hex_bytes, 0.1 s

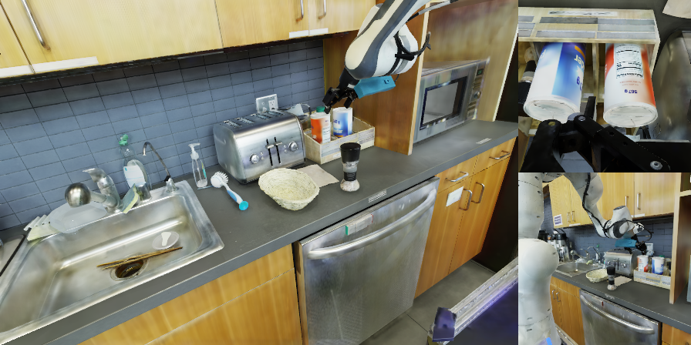R 250 218 918, -25 82 51, -89 1 -45, 87. Camera 435, -6 42 90, 99 14 0

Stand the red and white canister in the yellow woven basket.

7E7803876800800800004
